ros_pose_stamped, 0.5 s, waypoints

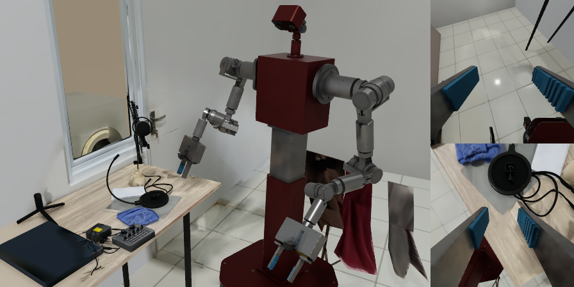R 347 -314 124, 41 -9 -91, -19 -98 1, 41. L 449 378 51, 72 2 -70, -2 -100 -4, 74. Base. Camera 1254 1012 855, -60 -72 -34, -77 64 0
right_pose: {position: {x: 0.3470, y: -0.3142, z: 0.1242}, orientation: {x: 0.972, y: -0.093, z: 0.213, w: 0.025}}
right_gripper: {position: 0.0412}
left_pose: {position: {x: 0.4491, y: 0.3776, z: 0.0514}, orientation: {x: -0.921, y: 0.016, z: -0.390, w: 0.015}}
left_gripper: {position: 0.0740}
base: {forward: 0.0000, left: 0.0000, turn_left: 0.000}

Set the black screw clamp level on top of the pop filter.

right_pose: {position: {x: 0.3440, y: -0.3149, z: 0.1245}, orientation: {x: 0.972, y: -0.096, z: 0.213, w: 0.025}}
right_gripper: {position: 0.0403}
left_pose: {position: {x: 0.4491, y: 0.3778, z: 0.0514}, orientation: {x: -0.921, y: 0.016, z: -0.390, w: 0.015}}
